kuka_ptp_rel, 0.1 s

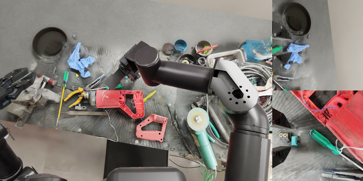R joints 83 -172 -68 -84 -14 23 61, 458 78 25, 6 8 -99, 64 76 10, 40. L joints 6 34 48 -141 -12 81 -88, 374 439 221, 75 -33 -58, -38 -92 3, 27. Camera 215 24 866, 19 2 -98, 9 -100 0

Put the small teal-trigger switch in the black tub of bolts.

R: PTP_REL {A1 0.01, A2 0.10, A3 0.05, A4 -0.03, A5 0.08, A6 -0.42, A7 0.04}
R: GRIP(13.1)
L: GRIP(26.7)
